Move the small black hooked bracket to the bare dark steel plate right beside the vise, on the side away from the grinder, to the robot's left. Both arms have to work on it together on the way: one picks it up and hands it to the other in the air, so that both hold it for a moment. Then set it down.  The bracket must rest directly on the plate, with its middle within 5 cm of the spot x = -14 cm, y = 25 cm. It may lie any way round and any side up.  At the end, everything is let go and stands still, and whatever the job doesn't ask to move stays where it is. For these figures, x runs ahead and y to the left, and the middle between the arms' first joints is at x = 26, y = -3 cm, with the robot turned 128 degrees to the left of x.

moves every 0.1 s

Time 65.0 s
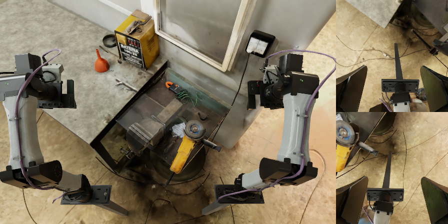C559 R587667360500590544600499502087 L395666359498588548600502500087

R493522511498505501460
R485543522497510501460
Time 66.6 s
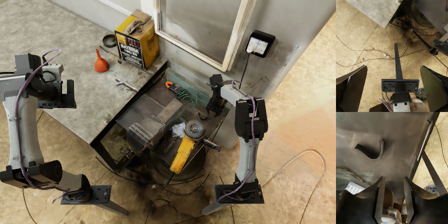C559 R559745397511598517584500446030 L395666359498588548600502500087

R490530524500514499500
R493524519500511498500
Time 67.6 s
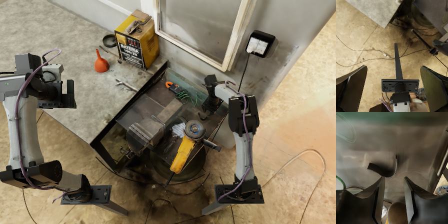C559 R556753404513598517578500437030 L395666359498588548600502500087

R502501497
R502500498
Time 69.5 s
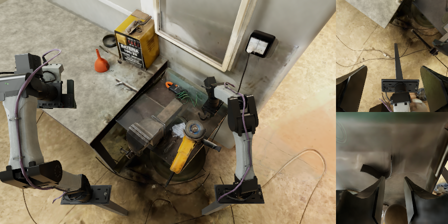C559 R557756401514598513578497437030 L395666359498588548600502500087

R497517501
R497517502
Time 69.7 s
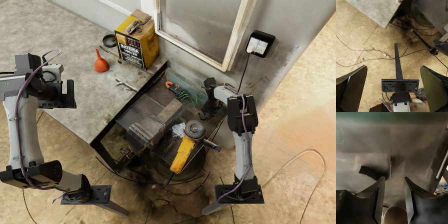C559 R557757401514598513578497437030 L395666359498588548600502500087

R497517502
R497518501
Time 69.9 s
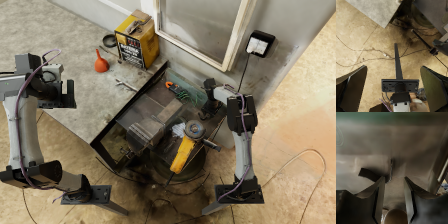C559 R557759401514598513578497437030 L395666359498588548600502500087

R497518501
R497517501
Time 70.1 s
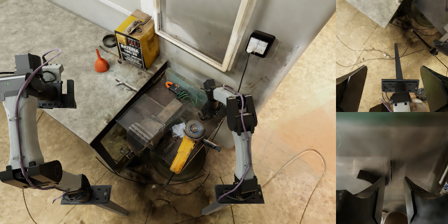C559 R557760401514598513578497437030 L395666359498588548600502500087

R497517502
R497516501
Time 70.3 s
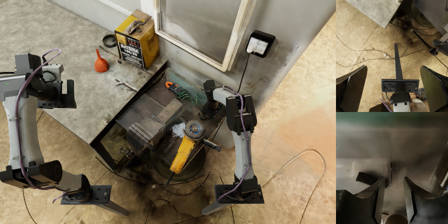C559 R557762401514598513578497437030 L395666359498588548600502500087

R497514501
R497511501
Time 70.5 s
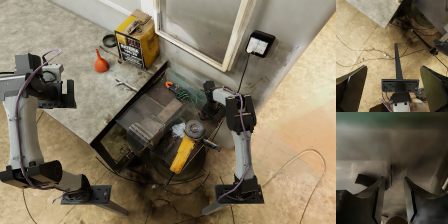C559 R557763401514598513578497437030 L395666359498588548600502500087

R497509501
R497508501
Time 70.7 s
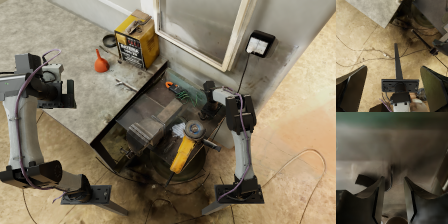C559 R557763401514598514578497437030 L395666359498588548600502500087

R497508501
R497508500
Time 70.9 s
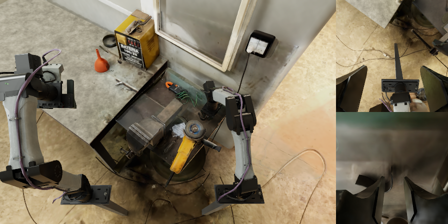C559 R557763402514598514578498437030 L395666359498588548600502500087

R497507500
R498504501
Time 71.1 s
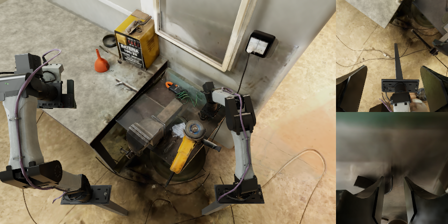C559 R556765401514598514578498437030 L395666359498588548600502500087

R499501502
hold
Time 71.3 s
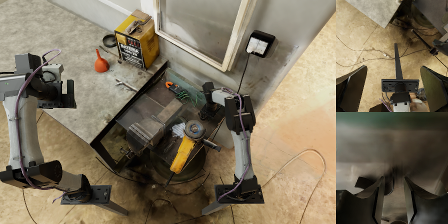C559 R556765402514598515578499437030 L395666359498588548600502500087

hold
hold
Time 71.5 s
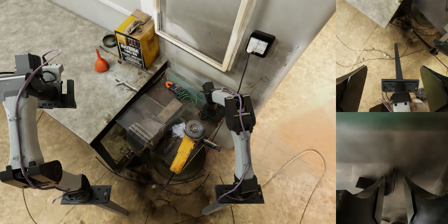C559 R556765402514598515578499437030 L395666359498588548600502500087

hold
R500500499500500500470
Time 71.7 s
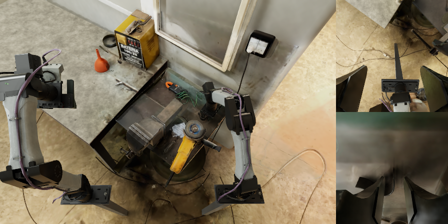C559 R556765402514598515578499437022 L395666359498588548600502500087

R500500499500500500470
R500500499500500500486
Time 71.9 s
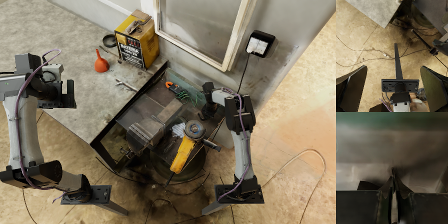C559 R556765402514598515578499437003 L395666359498588548600502500087

hold
hold
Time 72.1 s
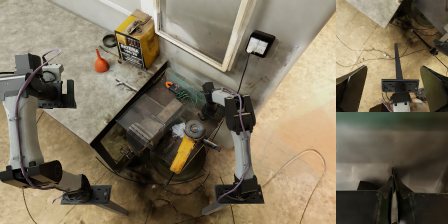C559 R556765402514598515578499437003 L395666359498588548600502500087

hold
R500488499 L515506512500501489460
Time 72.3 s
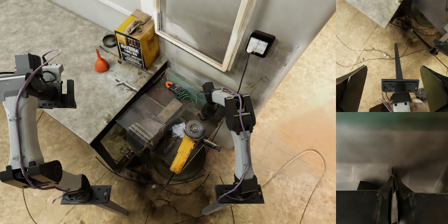C559 R556765402514598515578499437003 L395666359499588548600502500079

R500478499 L530513525501502478460
R500457500500500505498 L544519536501503468461
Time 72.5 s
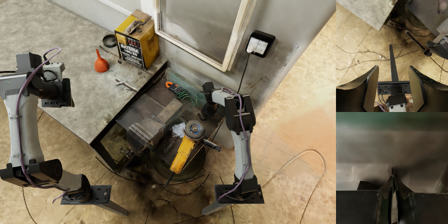C559 R556765401514598515578498437003 L399668362507587549600493499045

R499436500499500510498 L552523542500503462484
R495414503500500520498 L555520544501503460491
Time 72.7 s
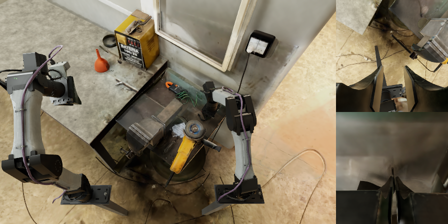C559 R556760400511599512577499437003 L405673369522585548597476499033

R491398508501500529498 L557516544502503458500
R476399510501500535498 L558513544503503458500
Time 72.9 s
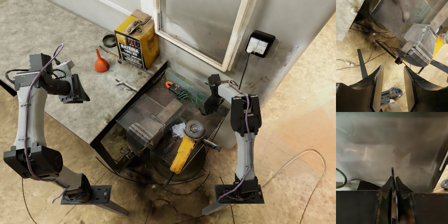C559 R556748403499599514575510435003 L412677375537580548591458499033

R459409505499498538498 L559511544504504457500
R437426500497497539498 L559510545504504457500
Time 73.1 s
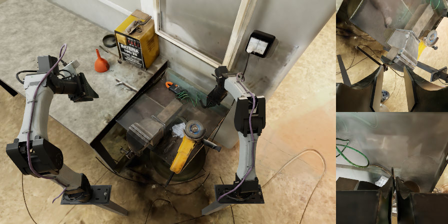C559 R552737407484598515572522434003 L420681381552571548581442498033

R422436497495496540498 L558508545504504456500
R415444499495497539498 L557506546505504456500
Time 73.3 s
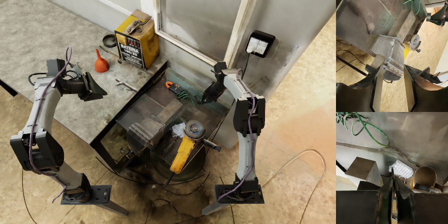C559 R542729407468594515569534436003 L427685388564559549569427498033

R412451502494498538498 L556503545505505456500
R413460502493499537498 L554500545506505457500
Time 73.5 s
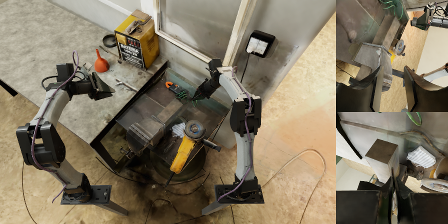C559 R529723408454588513564543436003 L435690395575545549553415498033

R416462504492500537498 L553497545507505457500
R418459508494501538498 L551495543508505458500
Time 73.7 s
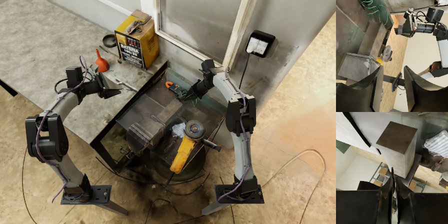C559 R517722406442581507557547433003 L442693401581531549537407497033

R418453516497501538498 L550493541508505457500
R419449519499501539498 L546493536508506460500
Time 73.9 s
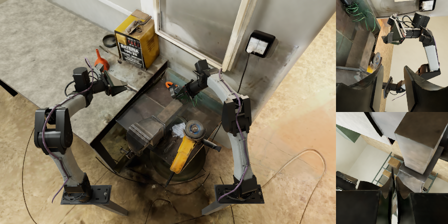C559 R505719408431572506549552430003 L448695408585517550522403495033

R419447520500500539498 L544495530507506461500
R428448518501500536498 L537494522507506466500
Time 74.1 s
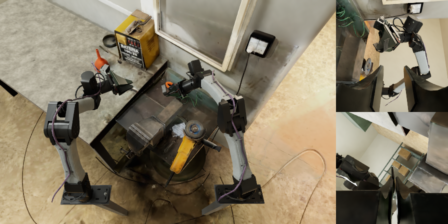C559 R493716409421561506539557428003 L454699413588504548507400496033

R437450517502499533498 L530486517508504471500
R450452515503499529498 L516473509510502480500
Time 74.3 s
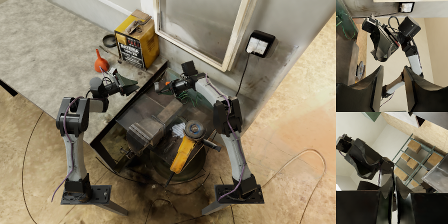C559 R484713411415552506531560426003 L460702416589493545494400497033

R460454514504498526498 L504466504510500487500
R475459511505498520498 L499470503509499492500
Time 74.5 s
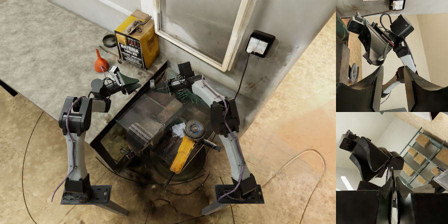C559 R478710412411544507524561425003 L462697415589486544488401492033

R485465507505497515498 L497483504506498495500
R493469504506496511498 L498491505503497497500
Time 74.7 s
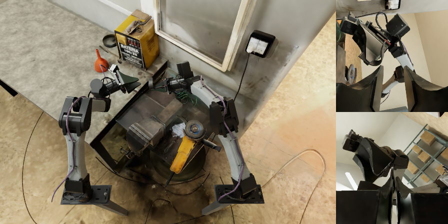C559 R476709413409541508521562424003 L461695415589483543487401489033

R495473502506496509498 L498495505502497498500
R496475501506495508498 L498497505501498499500
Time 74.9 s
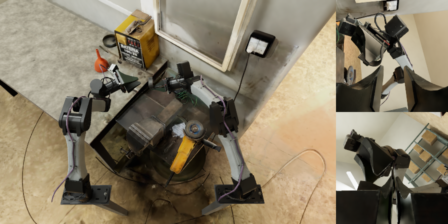C559 R476708414409540508520562425003 L461694416588482544486402488033

R496476500506495507498 L499499504
R497480500505496506498 L499501503
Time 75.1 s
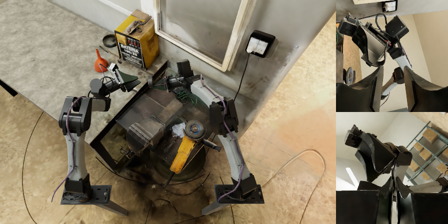C559 R475704414407536508519565427003 L461693416588481544486402487033

R499488499503497504498 L499503502
R500496499501498502498 L499504501
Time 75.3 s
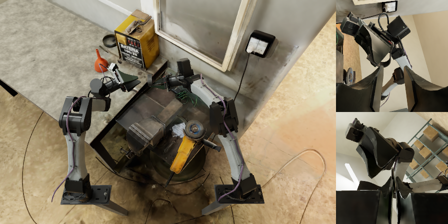C559 R475702414406534507519567428003 L461693416588481544485402487033

L499503501
L499502500
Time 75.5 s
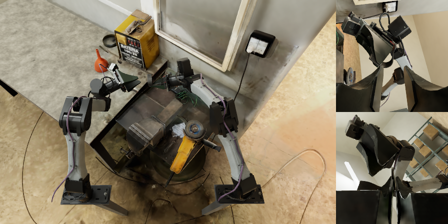C559 R475702413406533506519567428003 L461694416588481544485402487033

R501502501
R501502501
R501502501
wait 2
L502501500500500500500
L504501500501500500500
L506500500502500500500
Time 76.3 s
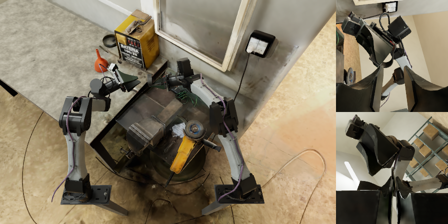C559 R475702413406533506519567428003 L461694417588481545486402487033

L507500500
L509498500504500500500
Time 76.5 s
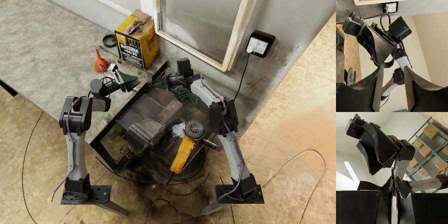C559 R475702413406533506519567428003 L461694417587481545485402488033

L510497500505500500500
L511497500506500500500
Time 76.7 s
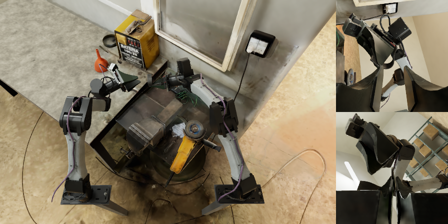C559 R475702413406533506519567428003 L461694417587481545485402487033

L513497499506500500500
L515496498507500500500
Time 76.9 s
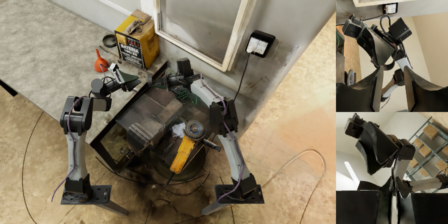C559 R475702413406533506519567428003 L462694418587481545485402487033

L516495498507500501500
L516495498507500501500
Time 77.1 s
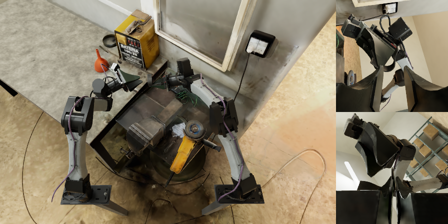C559 R475702413406533506519567428003 L464694418587480545485402485033

L516495498507500501500
L517496499506500500500
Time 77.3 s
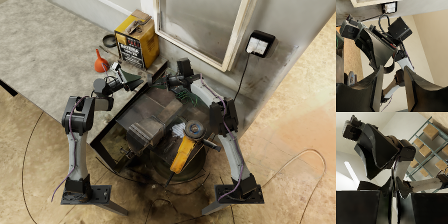C559 R475702413406533506519567428003 L465693418587479544485402483033

L517496499505500500500
L517497500504500500500
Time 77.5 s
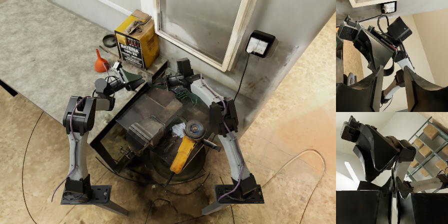C559 R475702413406533506519567428003 L467693418587479544485403482033

L516497499503499501500
L516498500
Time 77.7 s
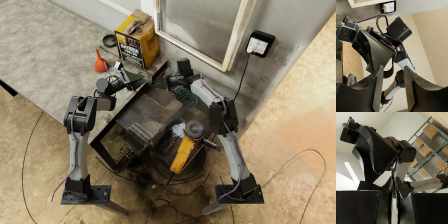C559 R475702413406533506519567428003 L468693418587478544485403481033

L516498500
L516498500
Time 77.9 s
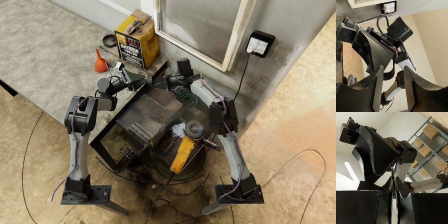C559 R475702413406533506520567428003 L470693418587478544485403481033

L516497500
L513496500
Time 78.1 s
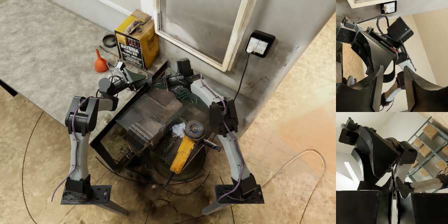C559 R475702413406533506520567428003 L471693418587478544485403481033

L510497500
L508497500
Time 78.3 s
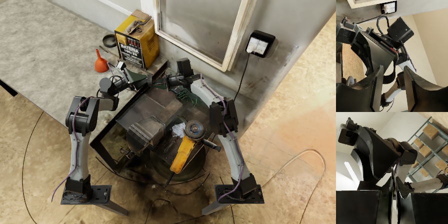C559 R475702413406534506520567428003 L472693418587478545485403481033

L507497500
L507497500
